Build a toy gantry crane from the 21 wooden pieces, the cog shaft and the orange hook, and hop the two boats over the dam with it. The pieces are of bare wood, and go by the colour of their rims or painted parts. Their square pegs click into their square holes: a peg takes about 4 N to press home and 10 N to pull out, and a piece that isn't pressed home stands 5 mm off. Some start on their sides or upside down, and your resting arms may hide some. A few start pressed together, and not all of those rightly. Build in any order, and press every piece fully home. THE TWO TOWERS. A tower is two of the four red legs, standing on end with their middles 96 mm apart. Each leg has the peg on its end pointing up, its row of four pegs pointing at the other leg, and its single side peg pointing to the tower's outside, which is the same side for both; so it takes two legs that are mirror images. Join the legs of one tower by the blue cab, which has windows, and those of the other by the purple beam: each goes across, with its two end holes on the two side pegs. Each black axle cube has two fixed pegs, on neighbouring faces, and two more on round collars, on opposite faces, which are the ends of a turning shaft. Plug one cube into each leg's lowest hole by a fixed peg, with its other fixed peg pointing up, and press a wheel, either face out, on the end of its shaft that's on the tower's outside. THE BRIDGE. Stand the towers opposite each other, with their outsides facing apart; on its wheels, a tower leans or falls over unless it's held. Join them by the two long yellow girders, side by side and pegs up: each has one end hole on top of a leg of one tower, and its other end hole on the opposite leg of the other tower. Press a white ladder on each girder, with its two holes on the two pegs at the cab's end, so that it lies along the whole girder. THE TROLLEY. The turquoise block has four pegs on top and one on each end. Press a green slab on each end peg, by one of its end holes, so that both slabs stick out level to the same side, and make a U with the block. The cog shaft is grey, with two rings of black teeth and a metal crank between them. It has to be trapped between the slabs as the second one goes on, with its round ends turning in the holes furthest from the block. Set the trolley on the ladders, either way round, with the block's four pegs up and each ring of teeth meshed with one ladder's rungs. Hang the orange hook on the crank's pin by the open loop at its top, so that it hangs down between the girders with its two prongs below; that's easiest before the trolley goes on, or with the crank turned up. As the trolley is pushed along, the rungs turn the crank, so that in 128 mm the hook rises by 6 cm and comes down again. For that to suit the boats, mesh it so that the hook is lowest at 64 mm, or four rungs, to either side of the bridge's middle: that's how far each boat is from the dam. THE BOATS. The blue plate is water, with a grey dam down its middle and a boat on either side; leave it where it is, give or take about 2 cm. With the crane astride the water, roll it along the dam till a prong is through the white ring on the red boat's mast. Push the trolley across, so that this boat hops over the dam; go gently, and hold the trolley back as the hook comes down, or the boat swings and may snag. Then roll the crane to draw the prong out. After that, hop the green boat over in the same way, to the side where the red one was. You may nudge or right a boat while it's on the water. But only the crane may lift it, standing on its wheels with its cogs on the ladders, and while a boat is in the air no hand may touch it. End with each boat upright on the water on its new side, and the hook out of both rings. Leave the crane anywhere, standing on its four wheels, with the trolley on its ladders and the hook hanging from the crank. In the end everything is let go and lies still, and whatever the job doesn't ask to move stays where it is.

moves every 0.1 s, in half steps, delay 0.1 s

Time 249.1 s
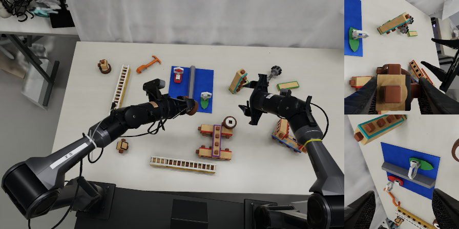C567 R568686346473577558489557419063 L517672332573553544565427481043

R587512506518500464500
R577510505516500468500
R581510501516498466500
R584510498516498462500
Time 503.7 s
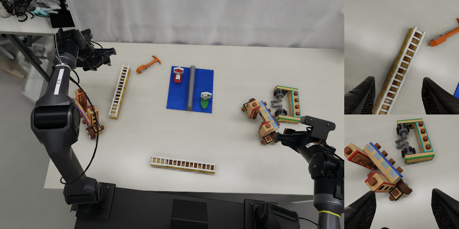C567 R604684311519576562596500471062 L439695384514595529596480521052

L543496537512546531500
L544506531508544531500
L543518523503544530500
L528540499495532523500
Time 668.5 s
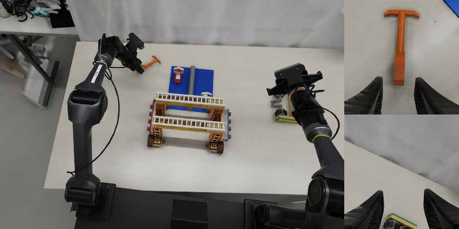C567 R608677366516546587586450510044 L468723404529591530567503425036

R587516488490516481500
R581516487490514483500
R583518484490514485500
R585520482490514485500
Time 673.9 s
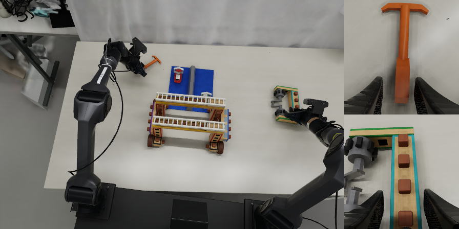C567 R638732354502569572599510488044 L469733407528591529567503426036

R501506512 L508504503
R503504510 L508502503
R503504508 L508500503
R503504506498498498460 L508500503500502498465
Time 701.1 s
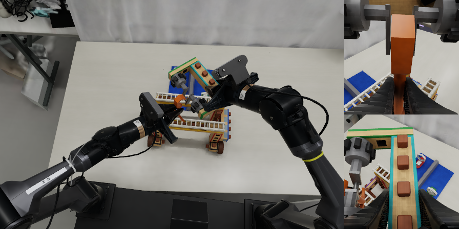C567 R531644332459570559583501556031 L511664324580527554556500417012

L515496506
L517492506
L519492504
L519492504
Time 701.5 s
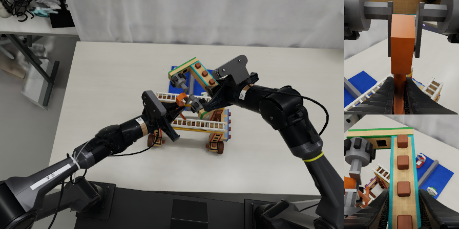C567 R531644332459570559583501556031 L512664326579527555557500418012

L518492502
L514492500
L510492497
L507494495
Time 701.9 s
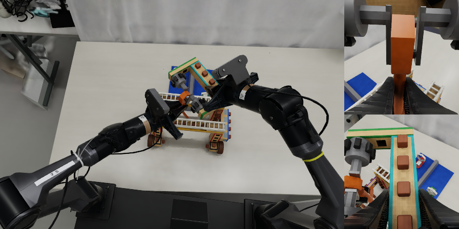C567 R531644332459570559583501556031 L514664327579527555557500418012

L506494495
L506494495
L506494495
L506494495
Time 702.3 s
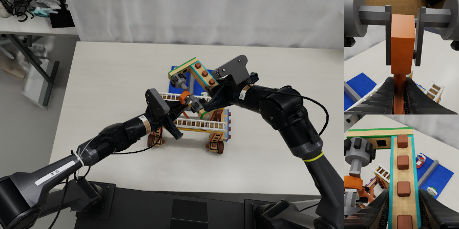C567 R531644332459570559583501556031 L514664327580526555557500418012

L504496496
hold
hold
hold
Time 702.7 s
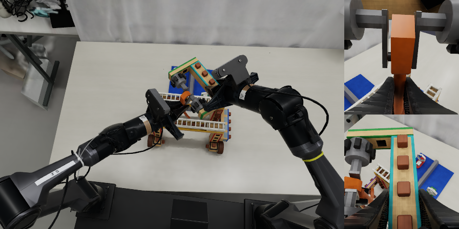C567 R531644332459570559583501556031 L515664327580526554556499417012

hold
L500508500
L500516500
L500522500
L498528498
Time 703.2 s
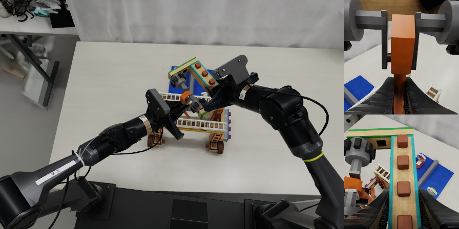C567 R531644332459570559583501556031 L515664327580525554556499417012

L498526498
L498524498
L500526498
L500524498
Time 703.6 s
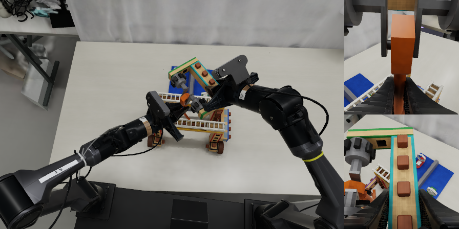C567 R531644332459570559583501556031 L515667327580525554556499417012

L498518498
L498512498
L498510498498500500523
L498510500498500500523
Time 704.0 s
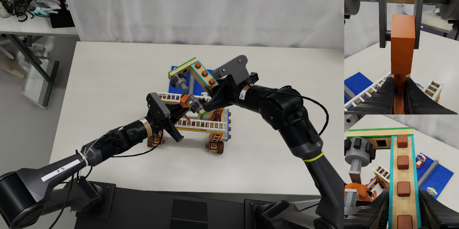C567 R531644332459570559583501556031 L515668327580525554556499417017

L498510500498500502517
L498508500
L496506500
L496506500
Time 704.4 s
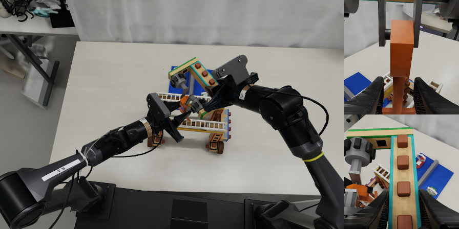C567 R531645332459570559583501556031 L515669326581525554556499417034

L498506500
hold
hold
hold
hold
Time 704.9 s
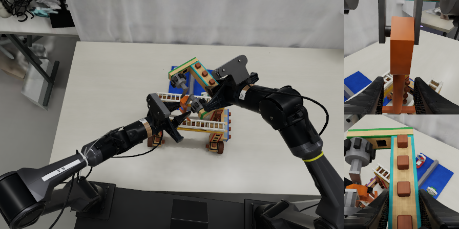C567 R531645332459570559583501556031 L515669326581525554556499417034

hold
hold
L485496492
L474492483
L467488478
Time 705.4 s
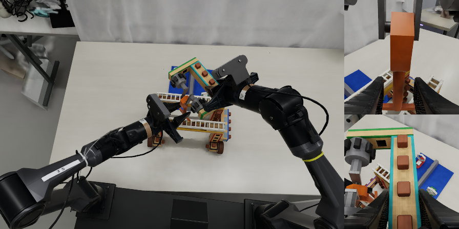C567 R531645332459570559583501556031 L514670326580526553555499417034

L476484485
L479484488
L481486490
L479486490
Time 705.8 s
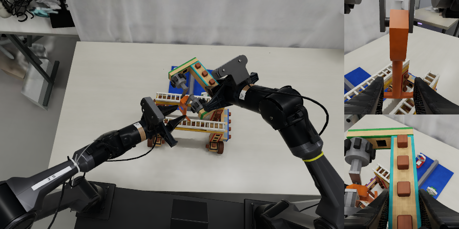C567 R531645332459570559583501556031 L511669323580527553555499417034

L481488490
L481488490
L481488490
L483488492
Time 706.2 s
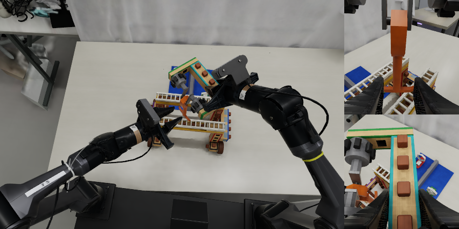C567 R531645332459570559583501556031 L508668321581527553555500417034

L487488495
L492490499
L494490499
L496490500
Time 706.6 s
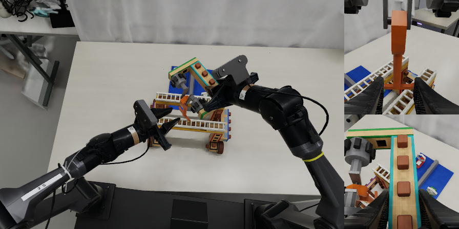C567 R531645332459570559583501556031 L507668320581527553555500416034

L496492500
L496492500
L496492500
L498494500
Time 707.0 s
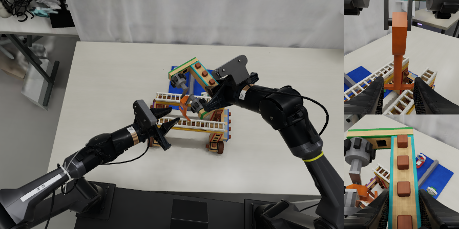C567 R531645332459570559583501556031 L506667320581526553555500417034

hold
hold
hold
R488482517504494504490
R476464535511490507490
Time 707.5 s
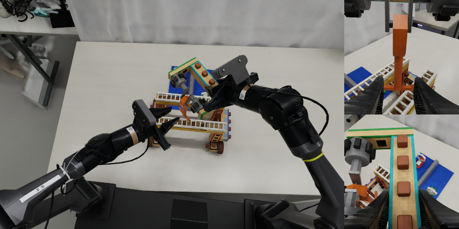C567 R531644333459569560583501556031 L506667320581526554555499417034

R465452546515488508490 L524494483493508489518
R462452553515488508490 L550490464486514480518
R473468541511492507490 L550490464488514479509
R473490543506490503490 L560488459485514474500
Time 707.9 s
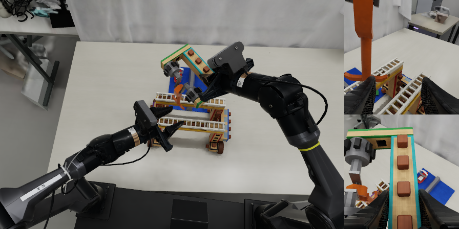C567 R525636340452562562578498562031 L510666317584522549552491415051

R471510546502486502490 L567486456482514470500
R473540541496484498490 L571488456480508464500
R479566531489484495490 L570490460478502462500
R484580522485486494490 L556506476478488466500
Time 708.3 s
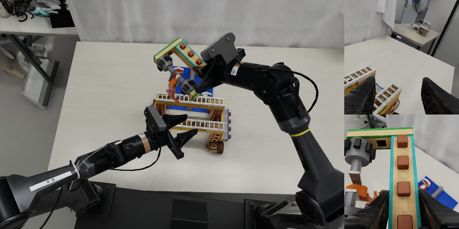C567 R521639345448563558573497568031 L520664310589513543545475414051

R488588516483488494490 L543522489477476472500
R493564511487492495490 L520546502481464488500
R497536506492496499490 L503562508484458500500
R499514506 L485574510489456511500
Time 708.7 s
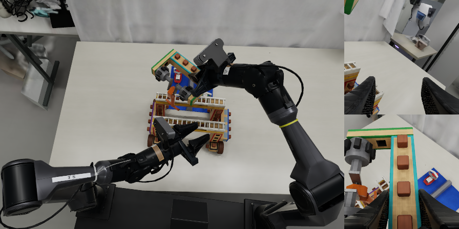C567 R520650347448569550568499573031 L527669307583509554552456427051

R500506504 L473582509494456519500
R500506502 L462582506499460526500
R500506502 L454580503500462532500
R498506502 L446578500502464536500
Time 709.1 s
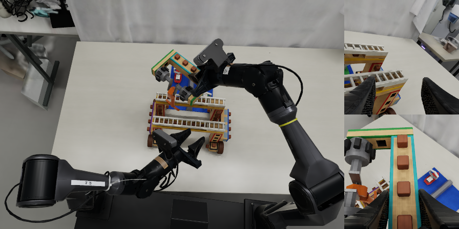C567 R520650347447569550568500573031 L523680308570519569570459441051

R498506502 L441576497502466538500
R500506502 L437570493505468540500
R500504502 L432566490505470542500
L428562490505472544500
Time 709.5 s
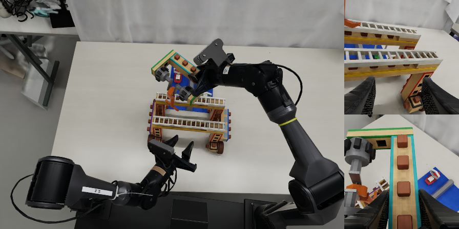C567 R520651347447569549568501573031 L513693307549532581587476457051

L425558493505472544500
L425554511504470536500
L431546526503472528500
L439538533502474520500
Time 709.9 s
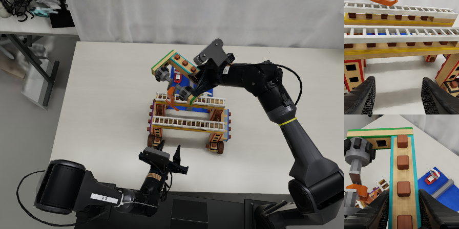C567 R520651347447569549568501573031 L502701307530540587595493471051

L452528534502478514500
L459522531501480510500
L465518526501484508500
L470516522501488508500
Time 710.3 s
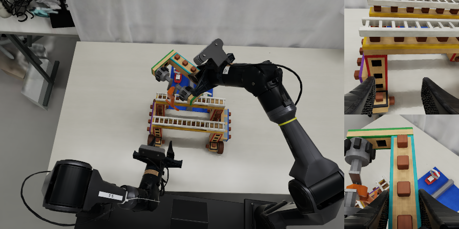C567 R520651347447569549568501573031 L496705311518542589598497481051

L476514519503490506500
L480514516501492506500
L480514514501492506500
L481514512501492506500
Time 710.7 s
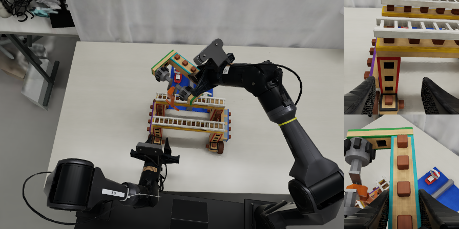C567 R520651347447569549568501573031 L493706314513542590599497487051

L481516512501494506500
L485512510501496506500
L491510505501498506500
L494508503
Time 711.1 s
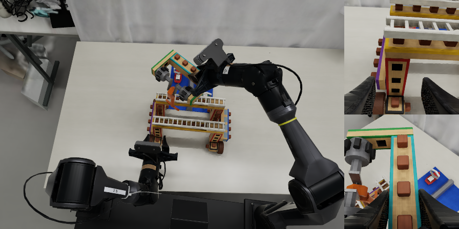C567 R520651347447569549568501573031 L491707316510543590599498490051

L496508500
L496508500
L496508500
L496504500
L498502500
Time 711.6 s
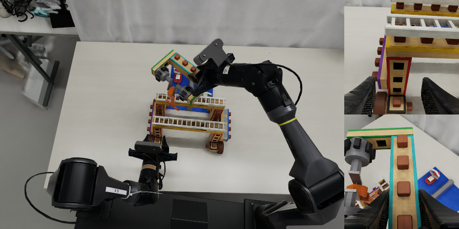C567 R520651347447569549568501573031 L490708316510543590599500490051

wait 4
R500500496
R499500494500502500490
R499500492
R499498490
